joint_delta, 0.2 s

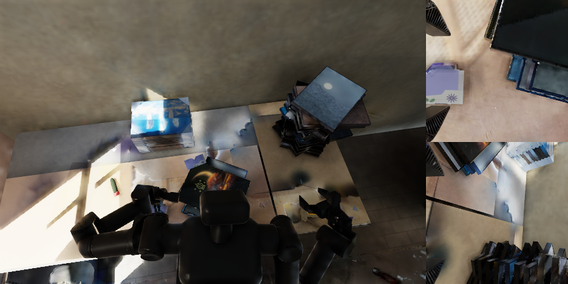R joints 34 -8 -60 -137 -4 41 75, 264 -450 306, 75 30 -59, 36 -93 -2, 103. L joints 12 71 -29 -129 -21 37 -58, 240 297 93, 0 -11 -99, -99 12 -1, 94. Camera -101 36 1538, 46 -1 -89, 1 -100 1

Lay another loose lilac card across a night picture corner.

L567519533507508475533501
